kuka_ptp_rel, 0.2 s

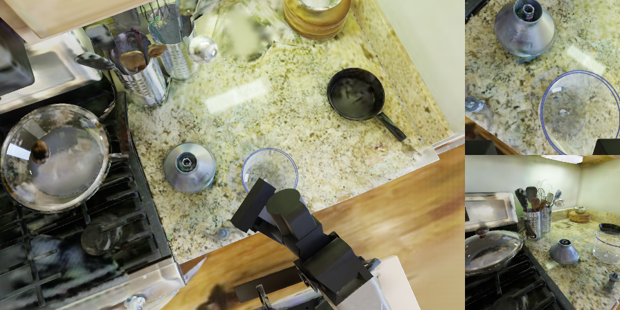R joints 16 67 65 -53 -3 -22, 264 68 163, 54 21 -81, 58 -79 18, 26. Camera 246 165 903, 22 -7 -97, -33 -94 0

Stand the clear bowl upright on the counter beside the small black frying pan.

PTP_REL {A1 -0.06, A2 0.12, A3 0.18, A4 -0.08, A5 -0.02, A6 -0.04}
GRIP(26.1)
